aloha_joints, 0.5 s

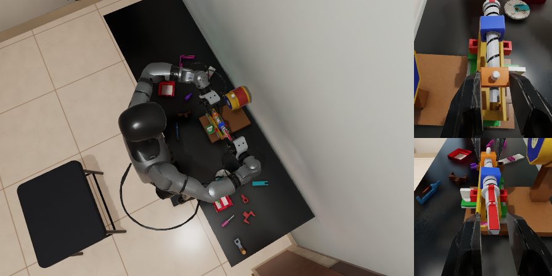R joints -64 -51 58 41 57 -12 81, 315 -82 149, -7 92 -38, 100 7 -2, 24. L joints -77 66 -69 6 -55 20 -54, 306 53 147, 2 -78 -62, -100 -7 5, 26. Camera 87 -322 1257, 12 25 -96, 90 -44 0
[-1.352, 1.151, -1.201, 0.098, -0.964, 0.345, -0.951, 0.33, -1.111, -0.889, 1.004, 0.712, 1.002, -0.216, 1.409, 0.31]

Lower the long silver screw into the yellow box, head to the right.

[-1.352, 1.151, -1.201, 0.098, -0.964, 0.345, -0.951, 0.00, -1.105, -0.883, 1.007, 0.709, 1.008, -0.212, 1.408, 0.30]
